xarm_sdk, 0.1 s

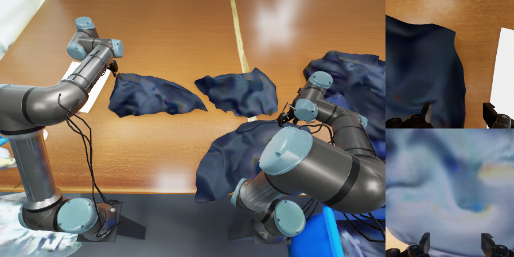R 442 -502 160, 0 0 -100, -23 97 0, 75. L 747 458 170, 1 1 -100, 4 100 1, 75. Camera -100 -21 1004, 51 -1 -86, 1 -100 1
right.set_servo_cartesian([441.8, -501.7, 159.8, -179.8, 0.2, -166.6])
right.set_gripper_position(723)
left.set_servo_cartesian([747.4, 458.3, 170.4, 179.6, 0.5, 177.7])
left.set_gripper_position(729)

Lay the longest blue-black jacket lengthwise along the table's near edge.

right.set_servo_cartesian([418.6, -511.2, 151.4, -179.9, 0.1, -165.8])
right.set_gripper_position(725)
left.set_servo_cartesian([747.3, 458.4, 170.2, 179.6, 0.4, 177.7])
left.set_gripper_position(724)
